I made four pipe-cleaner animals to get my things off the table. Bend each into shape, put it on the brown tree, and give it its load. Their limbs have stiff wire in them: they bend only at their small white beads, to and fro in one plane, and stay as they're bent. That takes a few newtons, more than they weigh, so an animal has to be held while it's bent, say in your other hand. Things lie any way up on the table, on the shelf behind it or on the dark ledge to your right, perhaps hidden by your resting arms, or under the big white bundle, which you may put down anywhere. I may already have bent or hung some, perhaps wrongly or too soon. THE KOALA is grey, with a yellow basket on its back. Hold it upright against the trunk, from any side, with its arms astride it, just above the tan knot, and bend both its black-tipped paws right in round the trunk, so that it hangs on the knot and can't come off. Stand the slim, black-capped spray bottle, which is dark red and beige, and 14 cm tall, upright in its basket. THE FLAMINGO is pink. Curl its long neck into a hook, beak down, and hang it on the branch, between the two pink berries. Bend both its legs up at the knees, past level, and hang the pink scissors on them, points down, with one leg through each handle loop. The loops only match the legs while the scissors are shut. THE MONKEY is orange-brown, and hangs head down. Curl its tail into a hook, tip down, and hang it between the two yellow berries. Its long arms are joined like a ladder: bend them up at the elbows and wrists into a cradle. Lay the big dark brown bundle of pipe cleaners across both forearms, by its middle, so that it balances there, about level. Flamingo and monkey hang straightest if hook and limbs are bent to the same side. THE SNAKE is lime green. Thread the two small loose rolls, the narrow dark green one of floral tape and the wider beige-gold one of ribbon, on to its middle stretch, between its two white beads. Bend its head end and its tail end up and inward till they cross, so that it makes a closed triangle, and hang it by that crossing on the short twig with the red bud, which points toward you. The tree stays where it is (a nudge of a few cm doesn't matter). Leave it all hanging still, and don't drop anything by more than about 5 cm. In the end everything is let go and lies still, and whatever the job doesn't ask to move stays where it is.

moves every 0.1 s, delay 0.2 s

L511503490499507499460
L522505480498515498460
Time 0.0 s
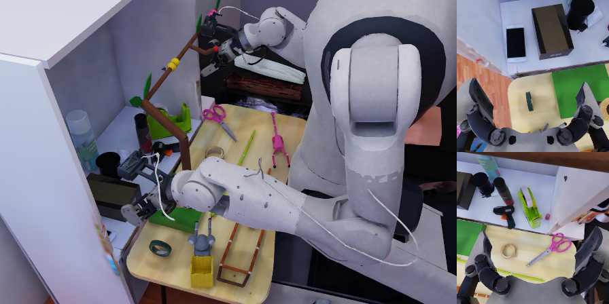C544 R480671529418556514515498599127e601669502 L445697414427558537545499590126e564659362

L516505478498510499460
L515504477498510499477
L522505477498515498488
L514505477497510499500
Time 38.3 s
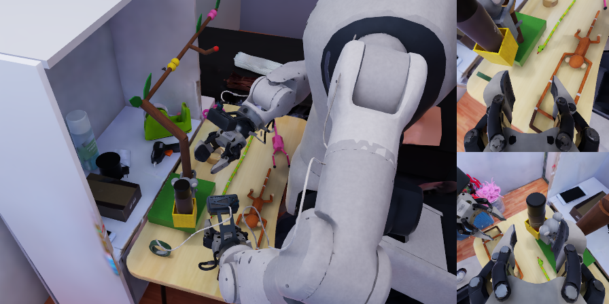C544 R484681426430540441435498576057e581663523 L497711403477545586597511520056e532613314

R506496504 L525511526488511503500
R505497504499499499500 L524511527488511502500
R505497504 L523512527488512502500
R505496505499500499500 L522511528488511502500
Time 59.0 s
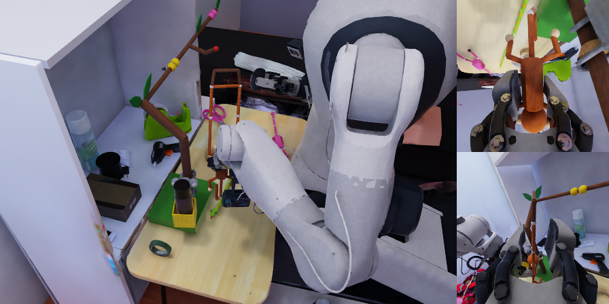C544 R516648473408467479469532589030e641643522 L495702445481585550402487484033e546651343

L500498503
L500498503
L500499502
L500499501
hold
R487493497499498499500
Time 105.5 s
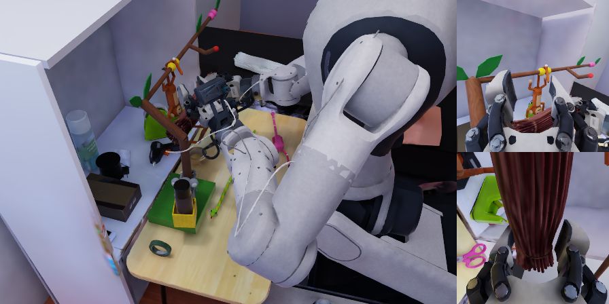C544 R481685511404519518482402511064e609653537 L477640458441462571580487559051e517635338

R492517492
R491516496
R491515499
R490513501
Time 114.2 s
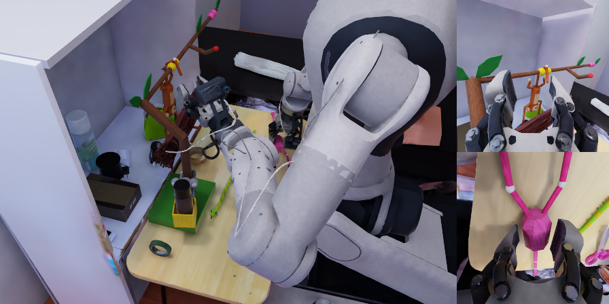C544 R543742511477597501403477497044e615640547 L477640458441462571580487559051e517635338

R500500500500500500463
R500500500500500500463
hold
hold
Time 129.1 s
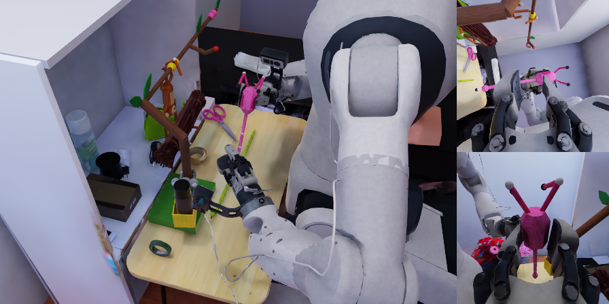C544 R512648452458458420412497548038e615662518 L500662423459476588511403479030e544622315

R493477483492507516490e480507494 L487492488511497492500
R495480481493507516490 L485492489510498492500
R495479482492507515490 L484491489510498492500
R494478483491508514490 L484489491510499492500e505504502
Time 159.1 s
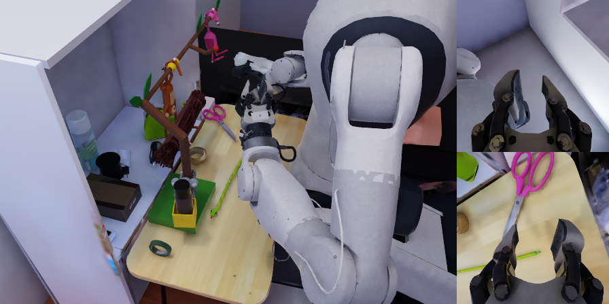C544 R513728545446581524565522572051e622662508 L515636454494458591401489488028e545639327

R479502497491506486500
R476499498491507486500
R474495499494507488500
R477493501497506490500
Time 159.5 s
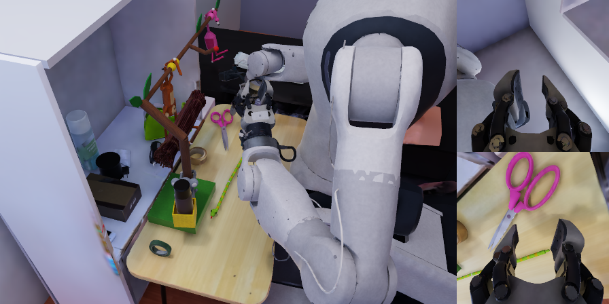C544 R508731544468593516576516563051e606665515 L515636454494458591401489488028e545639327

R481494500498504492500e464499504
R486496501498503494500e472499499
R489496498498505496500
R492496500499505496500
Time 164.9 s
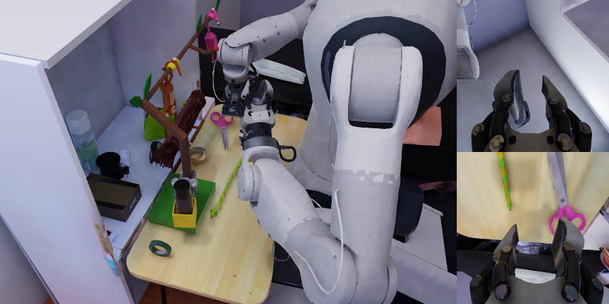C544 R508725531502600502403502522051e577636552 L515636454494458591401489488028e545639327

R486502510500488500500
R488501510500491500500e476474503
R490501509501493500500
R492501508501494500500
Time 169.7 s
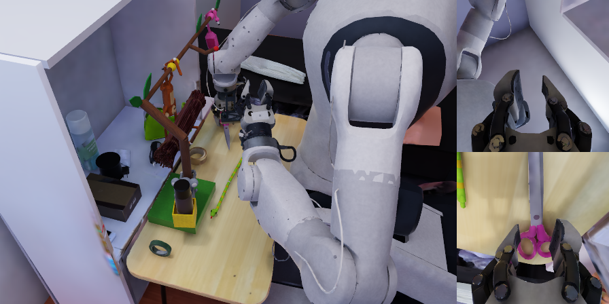C544 R499741537500600494400500494046e552619548 L515636454494458591401489488028e545639327

R499507499
R499504500
R499504500
R499506500
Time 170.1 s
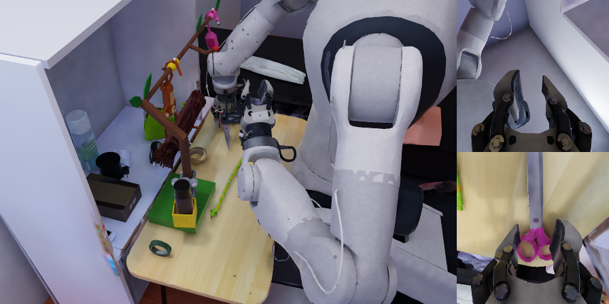C544 R499742537501600495400500494046e551620547 L515636454494458591401489488028e545639327

R499506499e493499495
R499503499500499500460e494497496
R500500500500500500460
R500500500500500500467
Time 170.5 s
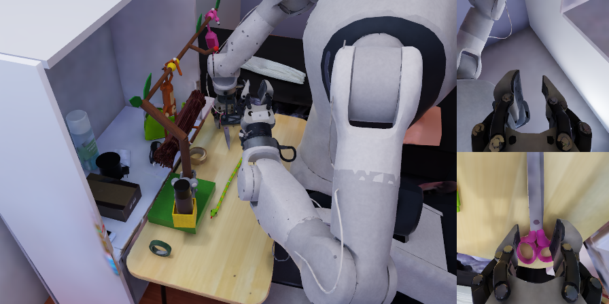C544 R499744537500600494400500494040e550621546 L515636454494458591401489488028e545639327

R501501501500500500481
R499500500500500500481
R500500500500500500481
hold
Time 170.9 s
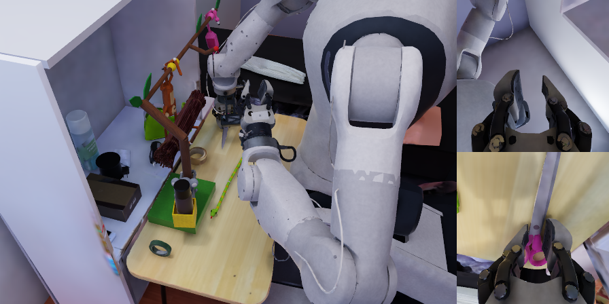C544 R499744537500600494400500494020e550620546 L515636454494458591401489488028e545639327

R508486489
R516473479
R516467476501497503490
R514469479503495506490
R511476491506492509490
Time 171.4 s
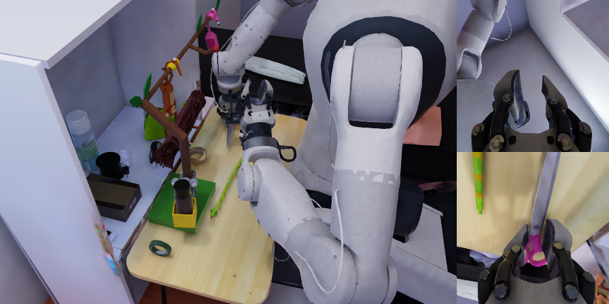C544 R504738533500600496400500494020e554616550 L515636454494458591401489488028e545639327

R507481502509489511490
R507483505510489512490
R509483502509489512490
R511484501509489512490
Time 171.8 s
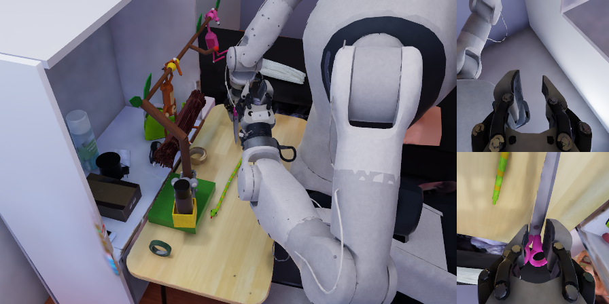C544 R508729532487599507403488481020e562609557 L515636454494458591401489488028e545639327

R510485501510489512490
R510486500510488511490
R510487500510488511490
R510487501510489511490
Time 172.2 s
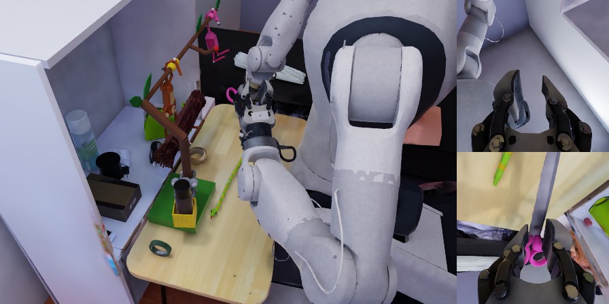C544 R512723533467593518411476463020e571607560 L515636454494458591401489488028e545639327

R511488501510489510490
R509488502510489510490
R509489503510489510490e518503503
R508489505511489510490e516504503
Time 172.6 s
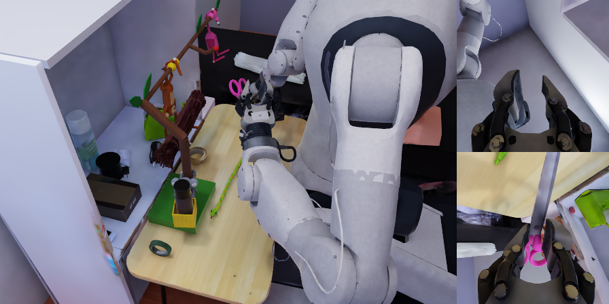C544 R515718534449583524423469444020e577607562 L515636454494458591401489488028e545639327

R509490505512490510490
R507489505512490510490
R507490506512490509490
R505490508513491509490
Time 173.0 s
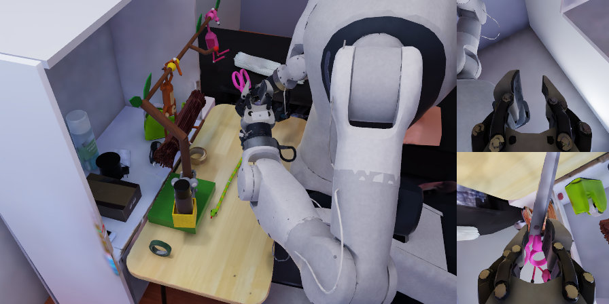C544 R517713537433568528439469427020e582608563 L515636454494458591401489488028e545639327

R503490510514491509490
R501489510515491509490
R500488512515492509490
R498488513515493510490e507509499
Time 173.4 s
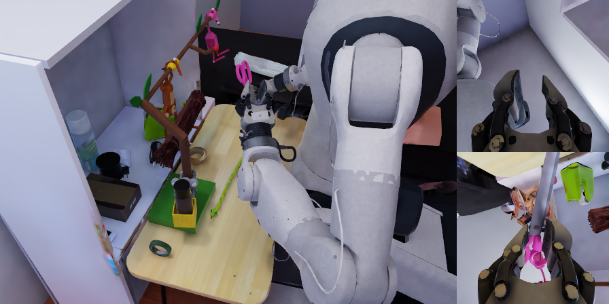C544 R518708540420552530453477415020e583610563 L515636454494458591401489488028e545639327

R496488514516494510490e510511499
R495487517516495510490
R493486517516495510490
R491486518516496511490
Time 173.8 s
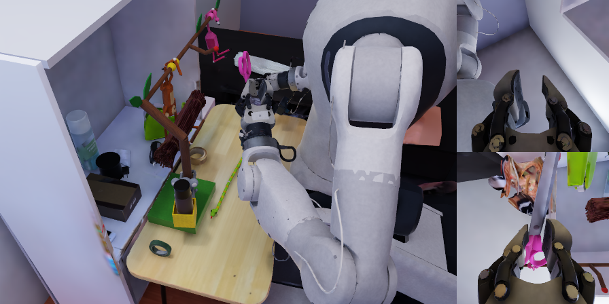C544 R517702545411533530465491407020e585613563 L515636454494458591401489488028e545639327

R489485518516497511490e508513498
R487484519516498511490e510514498
R487484524516500512490
R491490514510499508490
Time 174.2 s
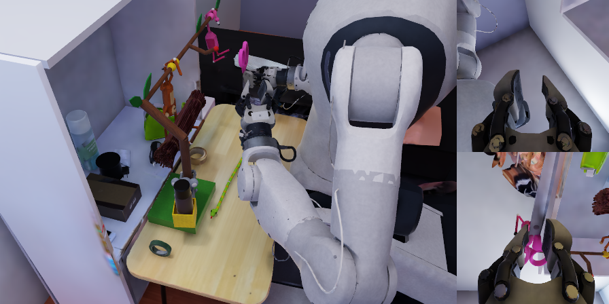C544 R514696552405512530470508405020e585617562 L515636454494458591401489488028e545639327

R496497504503499502490
hold
R498499500
R498499500
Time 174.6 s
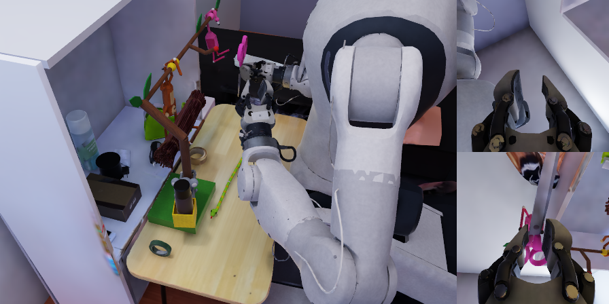C544 R511693557405501530470516406020e587619561 L515636454494458591401489488028e545639327

hold
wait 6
R490502504500502500490
R480505507501504499490
R477506506501504499490
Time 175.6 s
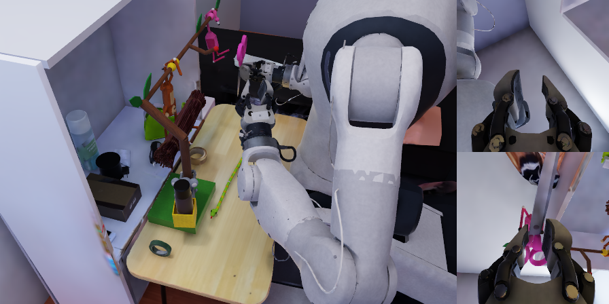C544 R510693557405501531470516406020e586620561 L515636454494458591401489488028e545639327

R480507506500503499490e498509497
R485509505e501510497
R489509507
R491512505
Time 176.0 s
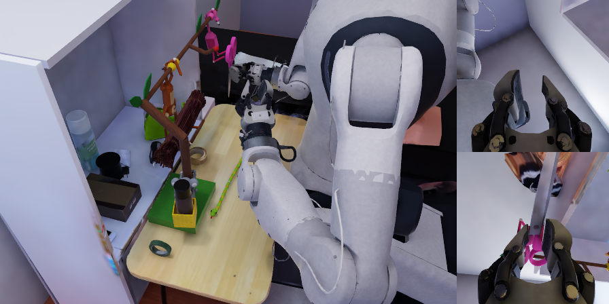C544 R501696559406502535466517407020e582622560 L515636454494458591401489488028e545639327

R490512504
R491513504
R491512504e498511495
R495508503e503508497
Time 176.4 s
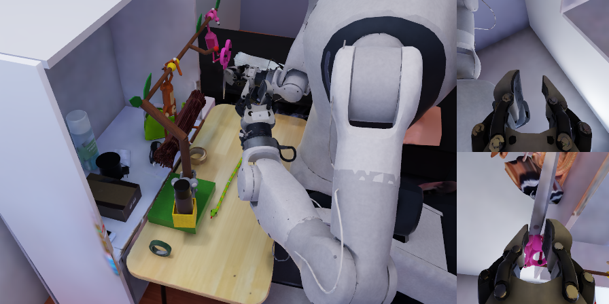C544 R497700561406502535466517408020e580626558 L515636454494458591401489488028e545639327

R497507502
R496508502
R495508502
R498505502
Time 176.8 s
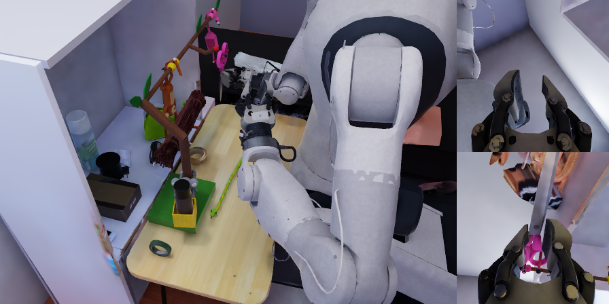C544 R494703562406502535466517408020e579629556 L515636454494458591401489488028e545639327

R498505501
R498506502
R497506502
R497506502
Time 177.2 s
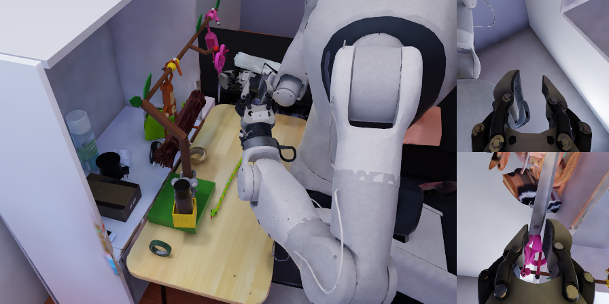C544 R493705563406502535466517408020e577631555 L515636454494458591401489488028e545639327

R499504501
R500503501e505503500
R501502501e505502500
R502501502
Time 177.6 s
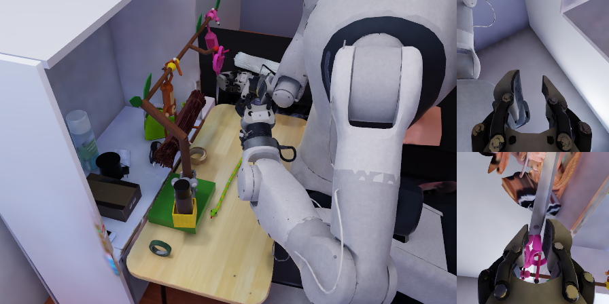C544 R491706563406502535466517408020e576632554 L515636454494458591401489488028e545639327

R502501502
R502501501500500499527
R501500501500500500527
R501500500500500500522
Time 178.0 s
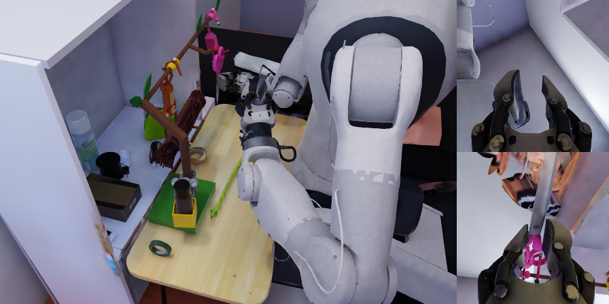C544 R491707563406502535466517408022e577633554 L515636454494458591401489488028e545639327

R501500500500500500505
R500501499
hold
hold
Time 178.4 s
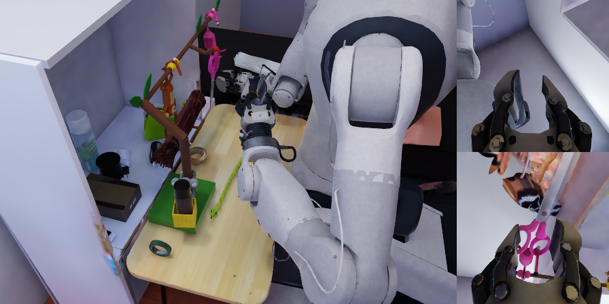C544 R492706563406502535466517408045e577632554 L515636454494458591401489488028e545639327

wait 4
R514499495
R528499489
R537502486
R537502485
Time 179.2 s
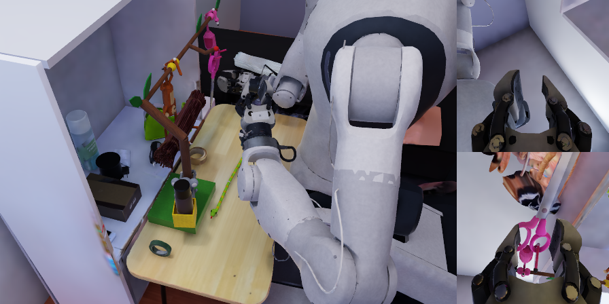C544 R495706562406501535465517408045e579632555 L515636454494458591401489488028e545639327

R522502491 L497513500492498500500
R508502497 L494526500484496501500
Re508501500 L493531498481495502500
Re509501500 L494530498482495503500
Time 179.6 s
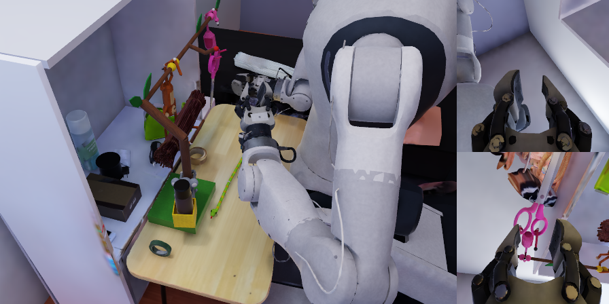C544 R505706558406502535466517408045e584632556 L514640454492465593402487487028e545637326

R502500502 L495531499482496503500
L495531499481496503500
L494530498481497503500
L494529498482497503500
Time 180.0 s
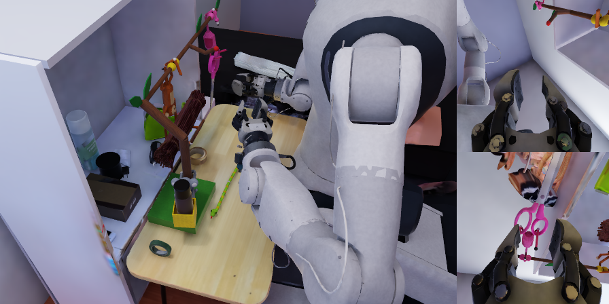C544 R506707558406502535465517408045e586632556 L512653454486492599403480485028e544633322

L493529499482497503500e502500500
L494528499481497502500e502503502
L494528499482498502500
L495527500482499503500
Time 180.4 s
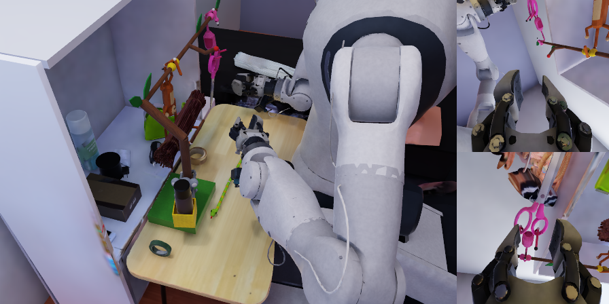C544 R506706558406502535466517408045e586632556 L509667453481519596405472487028e543631321

L494528501482499503500
L495527502482499502500
L495528501482499502500
L495527501482499502500
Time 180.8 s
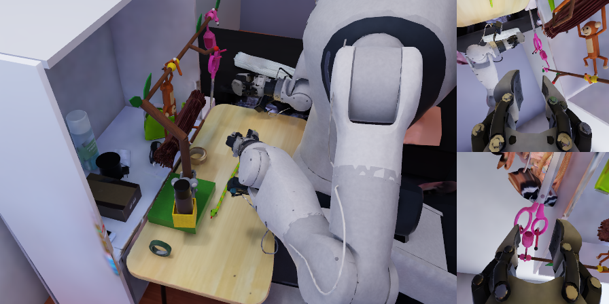C544 R506706558406502535466517408045e586632556 L506680452478545587406466494028e542634323

L494529501482500501500
L494529502482500501500
L493530501481500501500e496522527
L494529501481501501500
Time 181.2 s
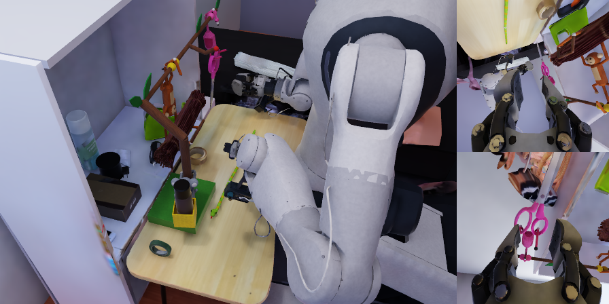C544 R506706558406502535466517408045e586632556 L504693452476566571407464503028e539640330

L493529501482501501500
L493530501482501501500
L494531501481501500500
L495530501481501499500
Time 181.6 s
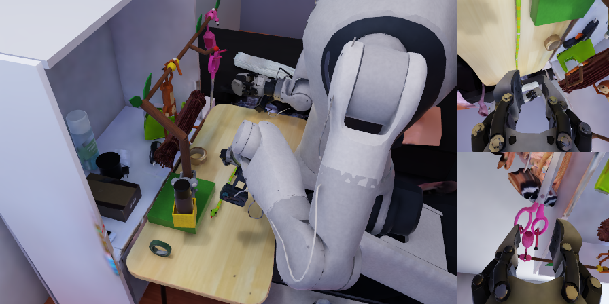C544 R506706558406502535466517408045e586632556 L501706451476583550407465514028e537648341

L497517503489501499500
L497515502491501500500
L496519499488501500500
L497519501488501499500
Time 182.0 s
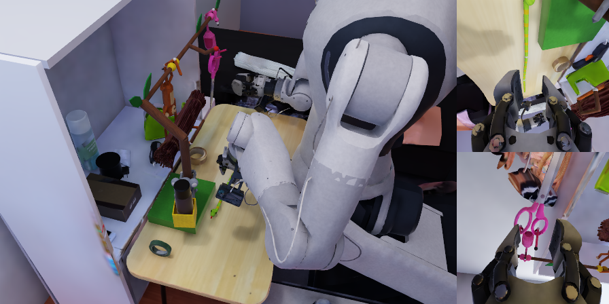C544 R506706558406502535466517408045e586632556 L499716451477592531407469522028e533653353

L498511502493501499500
L498509501495501499500
L498510500494501500500e501504514
L498509501494501500500e502504515
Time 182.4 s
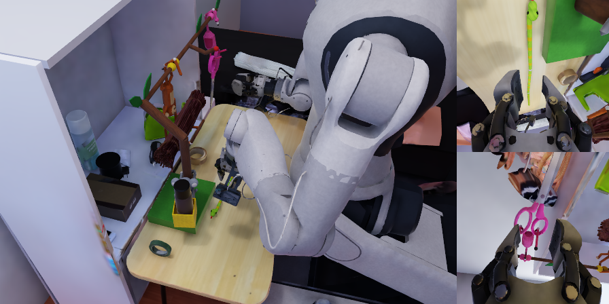C544 R506706558406502535466517408045e586632556 L498722451478596519407474527028e532655361

L499508501495500499500
L498507500495500499500
L497506500496500500500
L498506501496500500500
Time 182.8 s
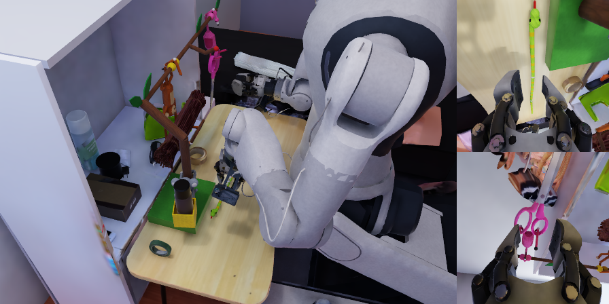C544 R506706558406502535466517408045e586632556 L498726450479597511408476530028e532656365

L499506500496500500500
L500503501
hold
hold
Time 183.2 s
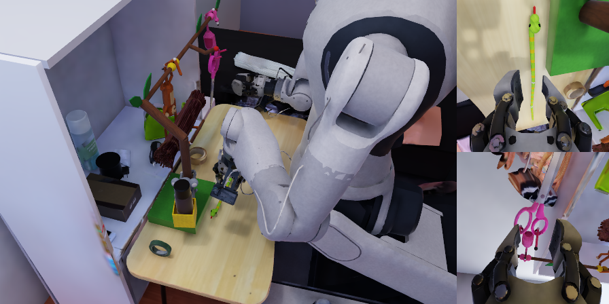C544 R506706558406502535466517408045e586632556 L497728450479598506407478531028e531656369

hold
L498511501501500504500
L496520500502500507500
L500523498501500506500
L500519496500499505500
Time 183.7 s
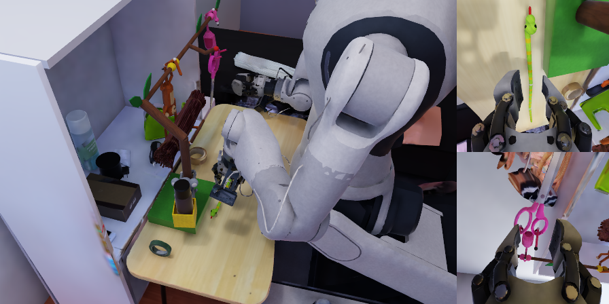C544 R506706558406502535466517408045e586632556 L496730451475596507408473530028e531656369

L500515498
L500513500
L499510501
L498508501
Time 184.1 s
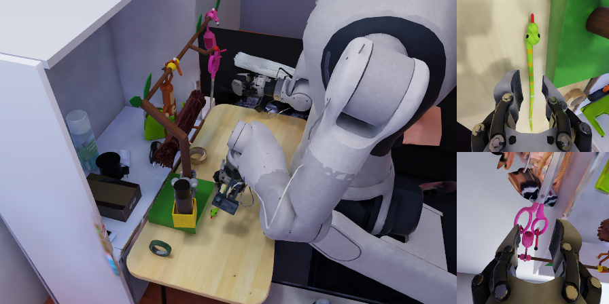C544 R506706558406502535466517408045e586632556 L495737450469595508410468529028e532657369

L498507502
L498507501
L497507501
L498505501
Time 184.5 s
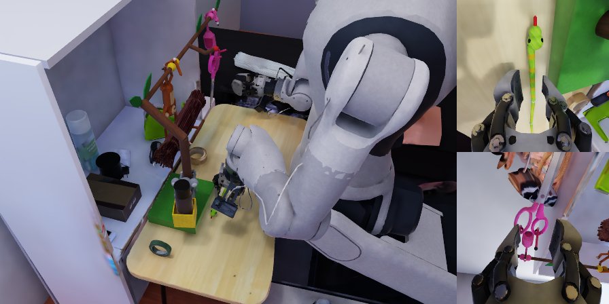C544 R506706558406502535466517408045e586632556 L494740450469595507410468529028e532657371

L499502501500500500471
L500500501501500500471
L500500501501500500483
L500500500500500500493
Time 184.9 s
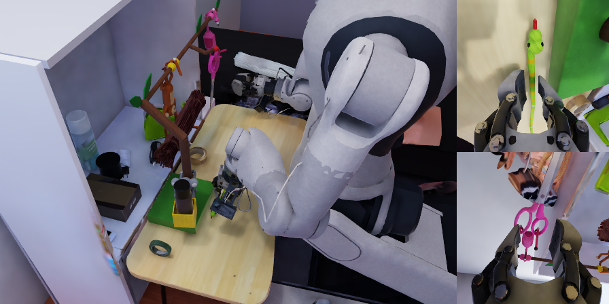C544 R506706558406502535466517408045e586632556 L494742450469595507410468529012e532657371

L500500500500500500493
L500500500500500500493
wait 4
R497488502498494495486 L501481499
R494476504496488490486 L501463498501500499493
R499470500496489494490 L502460495510496497493
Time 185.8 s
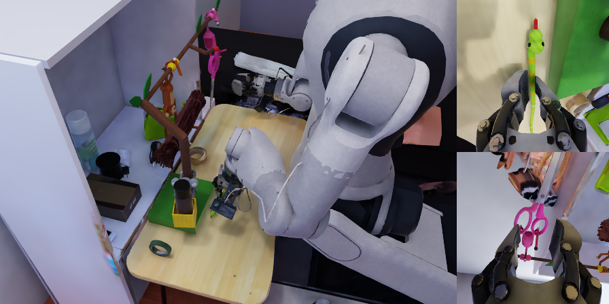C544 R505706557406504533468517407043e587630557 L494741450469595507410468530007e532656370

R503473490496491499500 L504467489517492496493
R509480478496491501500 L506474487517492496493e519495458
R512480473497491502500 L506475492516494496493e519494465
R510487478498494502500 L504482496512495497493
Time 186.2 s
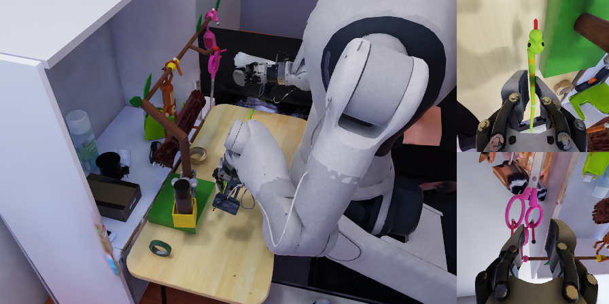C544 R506697555402512518484513402031e593617562 L495727448472594520407469519007e534655359

R506488476497495501500 L503483496512495498493
R504487470496494501500 L505480499515495498493
R502489475497495501500 L504485497511497498493
R500490474497496500500 L503486498511497498493
